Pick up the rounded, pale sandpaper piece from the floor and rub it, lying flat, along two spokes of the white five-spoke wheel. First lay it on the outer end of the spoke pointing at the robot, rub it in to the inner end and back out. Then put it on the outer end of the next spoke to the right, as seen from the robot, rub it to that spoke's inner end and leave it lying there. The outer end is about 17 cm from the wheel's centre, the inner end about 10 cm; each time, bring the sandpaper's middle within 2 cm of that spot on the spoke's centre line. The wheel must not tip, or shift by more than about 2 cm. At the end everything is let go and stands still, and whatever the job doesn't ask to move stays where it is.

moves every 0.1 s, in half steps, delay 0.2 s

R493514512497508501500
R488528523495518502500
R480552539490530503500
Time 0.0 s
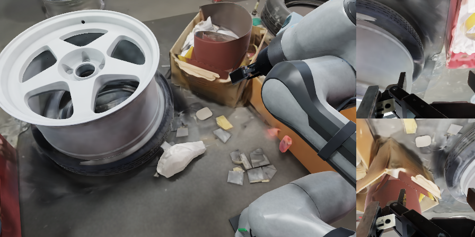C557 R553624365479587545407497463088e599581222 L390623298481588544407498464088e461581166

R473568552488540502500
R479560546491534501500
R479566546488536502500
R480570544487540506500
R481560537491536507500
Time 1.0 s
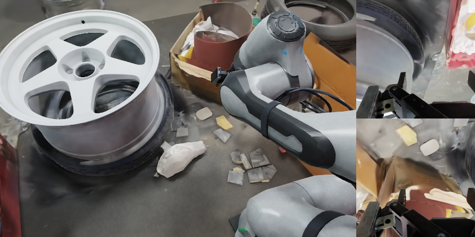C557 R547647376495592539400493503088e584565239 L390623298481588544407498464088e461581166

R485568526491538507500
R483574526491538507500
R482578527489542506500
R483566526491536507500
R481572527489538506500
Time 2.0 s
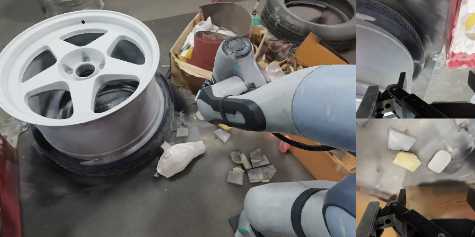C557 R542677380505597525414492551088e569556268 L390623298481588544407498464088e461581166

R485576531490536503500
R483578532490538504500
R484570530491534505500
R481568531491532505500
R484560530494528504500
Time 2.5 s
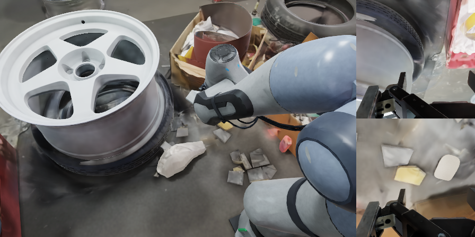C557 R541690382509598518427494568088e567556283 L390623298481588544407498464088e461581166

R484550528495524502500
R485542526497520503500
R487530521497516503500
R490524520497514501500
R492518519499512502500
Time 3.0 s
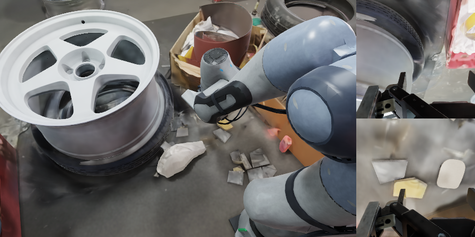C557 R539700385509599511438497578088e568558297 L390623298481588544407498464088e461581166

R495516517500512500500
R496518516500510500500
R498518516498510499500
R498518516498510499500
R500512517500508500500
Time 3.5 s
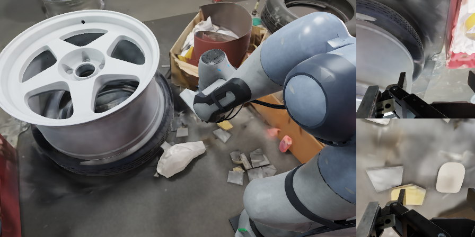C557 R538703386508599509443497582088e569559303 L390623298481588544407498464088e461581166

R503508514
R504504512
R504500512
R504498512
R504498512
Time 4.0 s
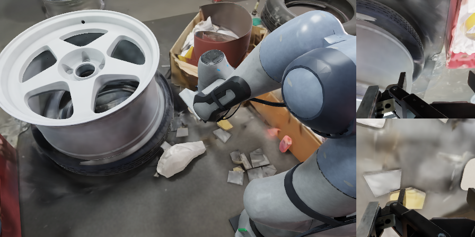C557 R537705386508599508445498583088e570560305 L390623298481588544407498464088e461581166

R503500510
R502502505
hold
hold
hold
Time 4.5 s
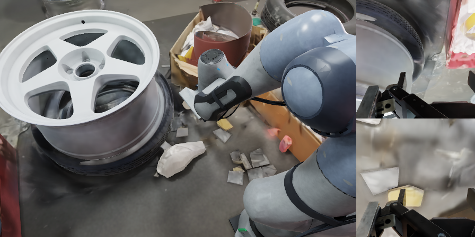C557 R538705388509599509446497584088e570560306 L390623298481588544407498464088e461581166

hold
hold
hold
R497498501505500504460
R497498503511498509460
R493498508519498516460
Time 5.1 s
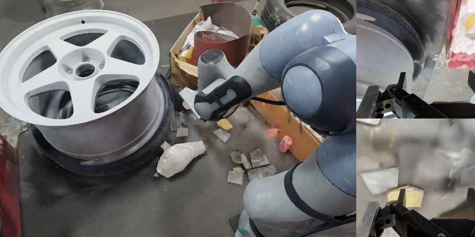C557 R538705388508599509446497584087e570560306 L390623298481588544407498464088e461581166

R493500506524498521460
R494502504526498521460
R494502504526498521460
R491500507524500521467
R485502509522500520483
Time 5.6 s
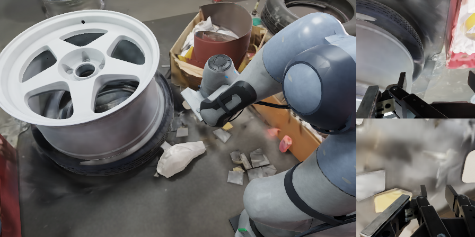C557 R535705392497597523445480581017e571561307 L390623298481588544407498464088e461581166

R480504511518500518493
R474506511516500519500
R469506518515498517500
R468506521511498515500
R471502525511498511500
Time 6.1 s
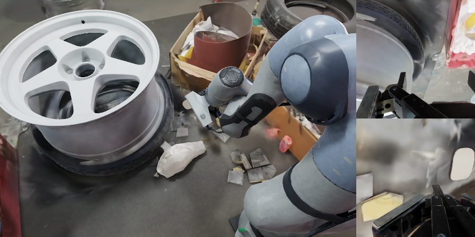C557 R534705394487593535448464578000e570562311 L390623298481588544407498464088e461581166

R465502527513498512500e418520516
R464504531516498513500
R459506537517498516500
R462512541518496514500e427538535
R466518547516496513500e443544544
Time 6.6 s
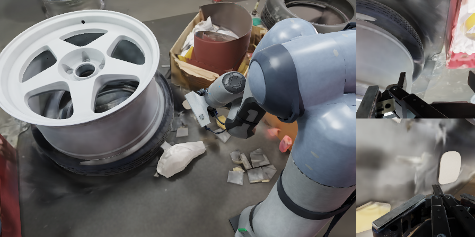C557 R529706399480589542452454575000e559566315 L390623298481588544407498464088e461581166

R470516557519498512500
R466516564519498512500
R460516566519498512500
R469512550516498509500e477538540
R470512546515498506500e491532537
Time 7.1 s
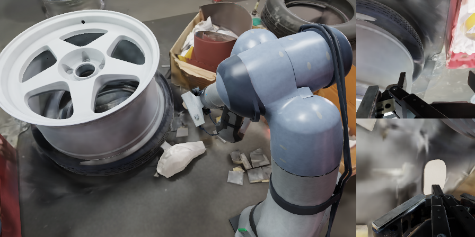C557 R521710407472583549456444570000e548574322 L390623298481588544407498464088e461581166

R476508542513498505500
R482502540512498507500
R486498540512498507500
R492496536511500505500
R496494531509500504500e521510522
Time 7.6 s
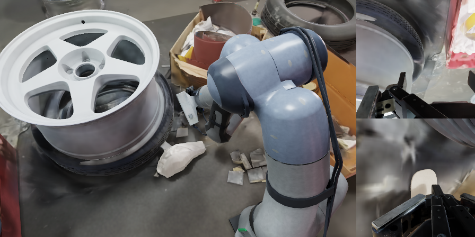C557 R516714412469580551457440567000e547579328 L390623298481588544407498464088e461581166

R496496526510500502500
R495496522510500502500
R494496521508500501500
R495498522506500500500
R503496520507500499500
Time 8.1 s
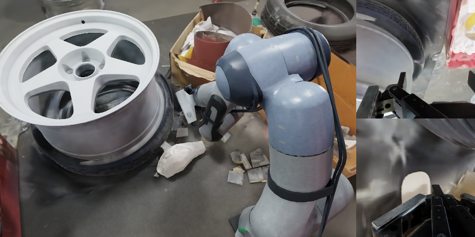C557 R513715416467578553458438566000e551581332 L390623298481588544407498464088e461581166

R506494517507500499500
R506494513507500499500
R506492511505502498500
R507492509505502498500
R507490509505502498500
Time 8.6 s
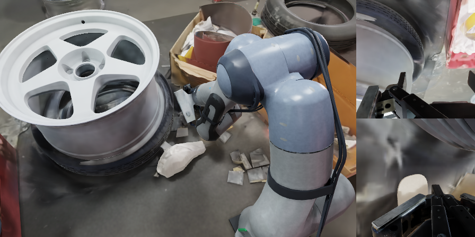C557 R513715417467578553458437566000e552582333 L390623298481588544407498464088e461581166

R506492507
R505492504
R506494500
R504496500
R503496497
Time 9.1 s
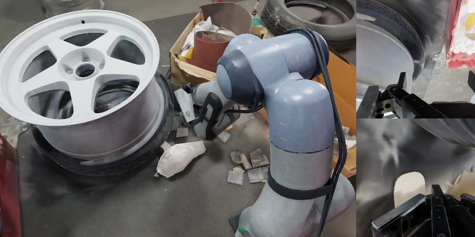C557 R513714418468577555458436565000e552582333 L390623298481588544407498464088e461581166

R502498496
R500498494
R500498494
R500498494
R502498494
R502498496
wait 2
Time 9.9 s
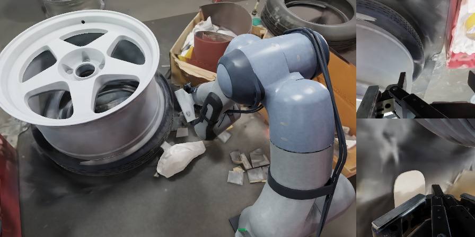C557 R514714418468577555458436565000e552582334 L390623298481588544407498464088e461581166

hold
R498504506
R494510509
R492516514
R488524519
R487528523
R486532524
R485532526
R488532525e499532530
R490530520e503526525
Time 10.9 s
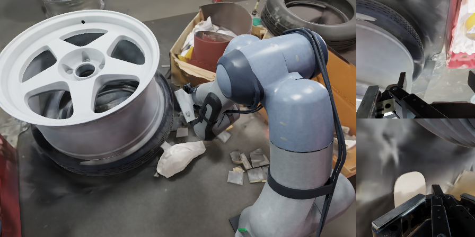C557 R513715419468577555458436565000e552583334 L390623298481588544407498464088e461581166

R494526515
R500524504496498498500
R507522499
R514522486493500497500
R518522473491500496500
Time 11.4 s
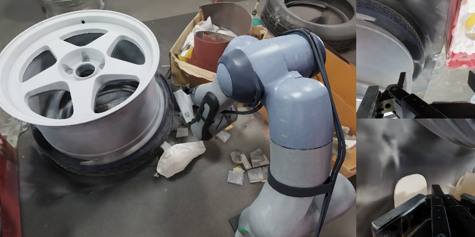C557 R513717419468577555458436565000e552584335 L390623298481588544407498464088e461581166

R523520460488498493500
R529516449486498492500
R536516437484498491500
R542516428482498491500
R544516423480498490500
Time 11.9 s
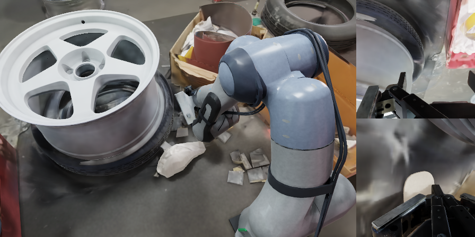C557 R516718414470579553457439567000e554582334 L390623298481588544407498464088e461581166

R545516421480498490500
R545516421480498490500
R544516423481496488500
R542516428483496489500
R537512435484496491500e531474478
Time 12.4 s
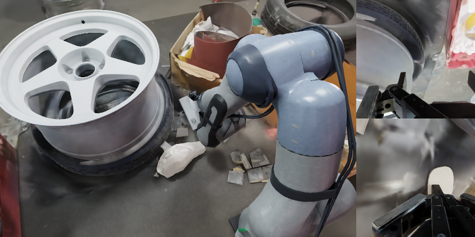C557 R522718405473584548456445571000e556577330 L390623298481588544407498464088e461581166

R530502454488496493500e530476480
R525498465490498494500
R521498474491498494500
R514498482493500497500
R506492490494500498500
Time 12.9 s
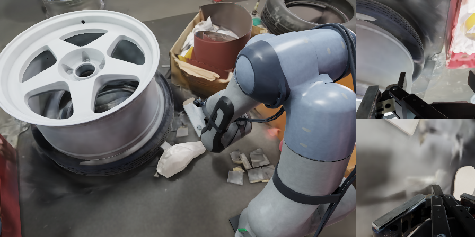C557 R527720396476588542452452573000e559574327 L390623298481588544407498464088e461581166

R504484495
R503470499491500494500
R503458499486500492500
R503452497484500491540
R504450500486500492540
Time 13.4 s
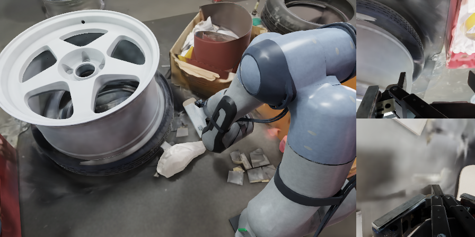C557 R528719394478590538451456575000e562571324 L390623298481588544407498464088e461581166

R508456501486502492540
R511464500486504492540
R510470497486504492540
R511472500486504492540
R512472503486504492533
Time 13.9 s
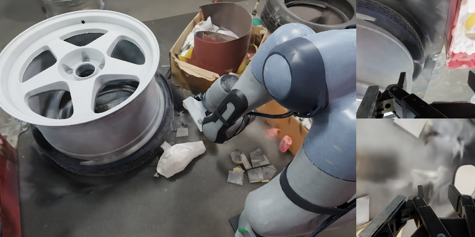C557 R529711391482594529448466578062e569564315 L390623298481588544407498464088e461581166

R513472505487504490519
R516470502482504486507
R518466499476502484500
R513466499476502484500
R511466505480502485500
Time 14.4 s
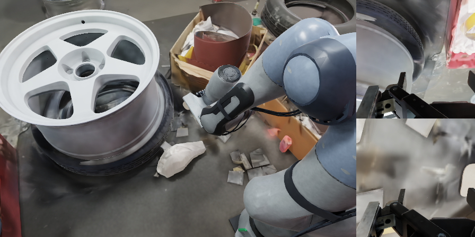C557 R532709387488598518447479582088e572562310 L390623298481588544407498464088e461581166

R510472506484502487500
R510478508483502489500
R507484509483502489500
R505484515486502492500
R500486517490502494500
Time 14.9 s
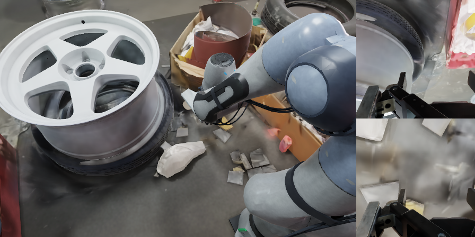C557 R535706384497600505445494583088e571560306 L390623298481588544407498464088e461581166

R496488520493502497500
R494490521
R491492522
R491492522
R491492522
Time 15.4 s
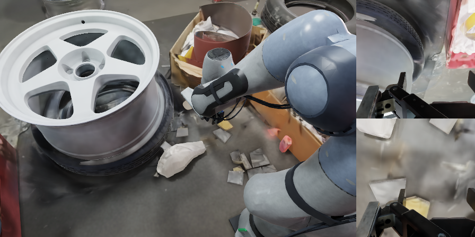C557 R536705383501600500445500584088e571560306 L390623298481588544407498464088e461581166

R490494520
R491498516
R493504508
R495508502
R496508498
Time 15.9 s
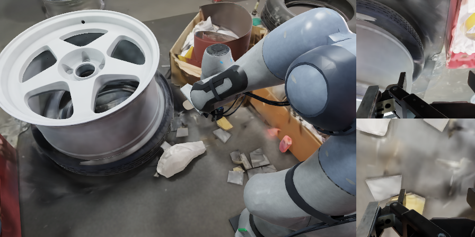C557 R535704386500600500446500584088e572561307 L390623298481588544407498464088e461581166

R498504499
hold
R502498501
R504496502
R504496502
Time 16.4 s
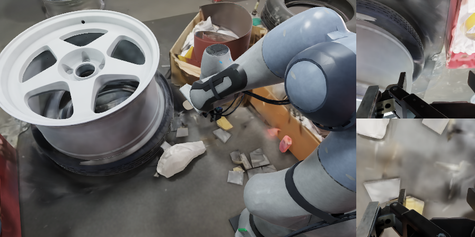C557 R534705386500600499446501584088e572561308 L390623298481588544407498464088e461581166

R504496502
R504498502
R504498500
R503498499
R503498499
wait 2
R503496499
R503496499
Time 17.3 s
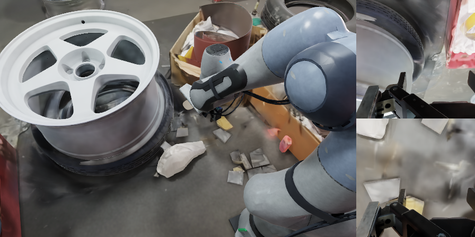C557 R534705386500600499446501584088e572561308 L390623298481588544407498464088e461581166

R501496503509500504460
R500498504519500508460
R500500504527500513460
R502500501532500517460
R501500503534500518460
R501500507532500517460
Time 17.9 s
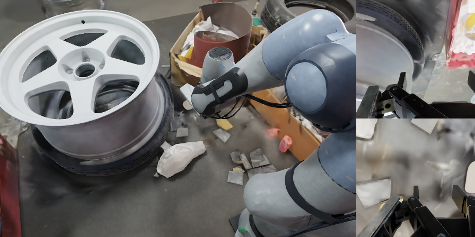C557 R532705389493599511447487584047e572561307 L390623298481588544407498464088e461581166

R501502513528498516467
R497504518526498515483
R488508523523496512493
R479514524521496513500
R470524527518498514500
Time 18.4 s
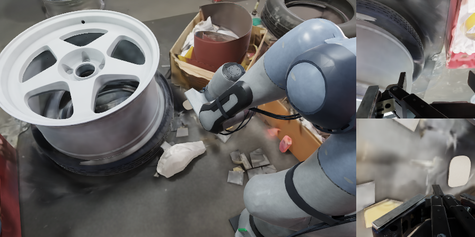C557 R532703393483593532450464579000e571561308 L390623298481588544407498464088e461581166

R466530530516498513500
R466538536516498513500
R468542543514500512500
R467546556514500512500
R467550564515498510500
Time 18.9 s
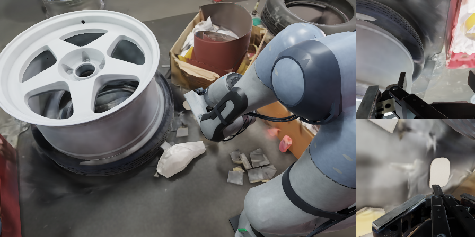C557 R525703399474585545454448572000e568565316 L390623298481588544407498464088e461581166

R467554571516498509500
R466558573515498506500
R465560570514498503500
R466558568512498503500
R471554562508498501500e486566572
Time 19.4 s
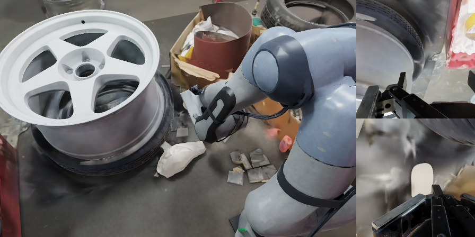C557 R518707409468578553459438567000e564573327 L390623298481588544407498464088e461581166

R477552556504498500500e490560561
R484550545
R487550538
R492544525
R492544519
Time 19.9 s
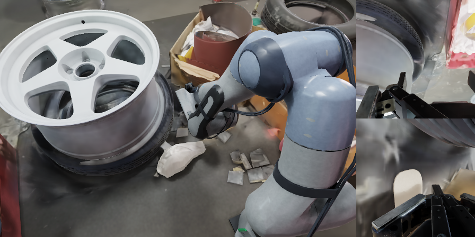C557 R514711417467576555460435565000e562579334 L390623298481588544407498464088e461581166

R494544515
R495542513
R494542515
R494542515
R497540514
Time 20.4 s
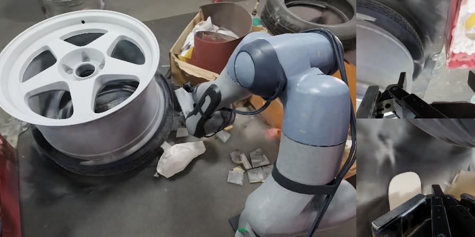C557 R513714419466576555460435565000e561583337 L390623298481588544407498464088e461581166

R497540512
R500538511
R501536509
R501534507
R502532505
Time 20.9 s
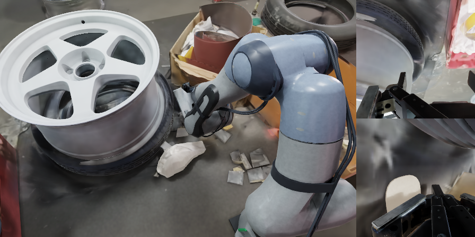C557 R512716421466576555460435565000e560584338 L390623298481588544407498464088e461581166

R504532506
R505530504
R503528503
R498520504
R497508503
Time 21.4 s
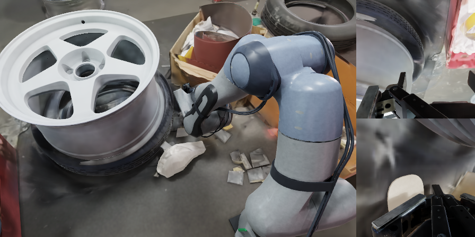C557 R512719421467577555459436565000e560586340 L390623298481588544407498464088e461581166

R498504499
R502504496
R504504495
R504504495
R504504495
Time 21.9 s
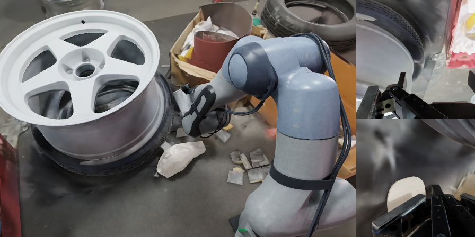C557 R512720422467576556459435564000e559588341 L390623298481588544407498464088e461581166

R504504495
R504504495
R504504495
R504504495
R504504495
R506504491
R508504486497500497500
R513504479
R518504473493500495500
R521504463493500495500
R526504457491500494500
R527504455491500494500
R528504453490500494500
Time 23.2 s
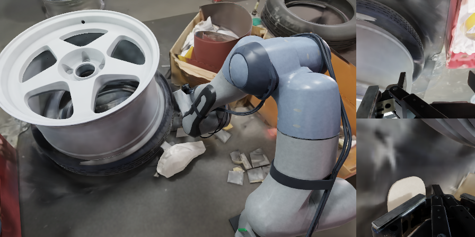C557 R512720421467577555459436564000e560587341 L390623298481588544407498464088e461581166

R528504451490500494500
R528504451490500494500
R528504453490500494500
R527504450490498494500
R527504450490498494500
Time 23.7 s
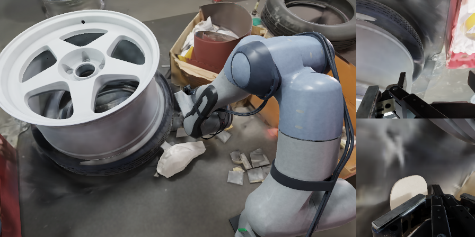C557 R514720419468578554458437566000e561586340 L390623298481588544407498464088e461581166

R526504452490498494500
R522504455491498494500
R520504461491500494500
R517504464493500495500
R516504466493500495500
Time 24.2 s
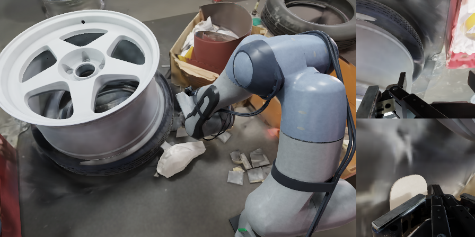C557 R515720417469579553457439566000e561584339 L390623298481588544407498464088e461581166

R515504467493500495500
R515504467493500495500
R515504467493500495500
R515504467493500495500
R515504467493500495500
R515504467493500495500
R515504467493500495500
R515504469493500495500
R515504469493500495500
R515504469493500495500
R515504469493500495500
R516500466493500495500
R519496463493500495500
R522496457493500495500
R525496454491500494500
R531498446490500494500
R536498439488500493500
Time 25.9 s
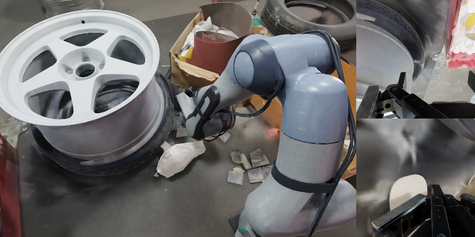C557 R516720415469580552457440567000e561583338 L390623298481588544407498464088e461581166

R538498433488500493500
R540498428486500492500
R542498424486500492500
R542498422486500492500
R542498424486498492500
